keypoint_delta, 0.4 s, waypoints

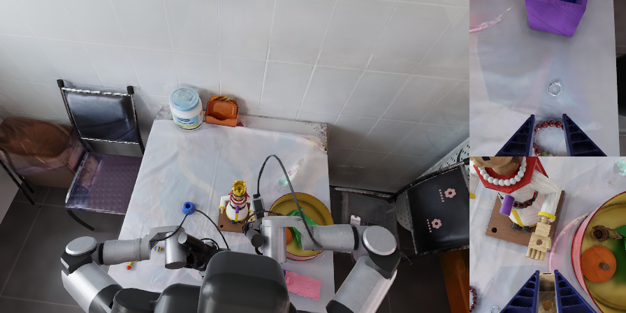R 110 1069 313, -9 88 46, 98 0 20, 18. L -26 1185 188, 54 84 -7, -6 -5 -100, 31. Camera 1264, 2 87 49, 100 -2 0

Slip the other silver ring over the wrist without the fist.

R500500500518500503483500497 L502513486495505508500499499
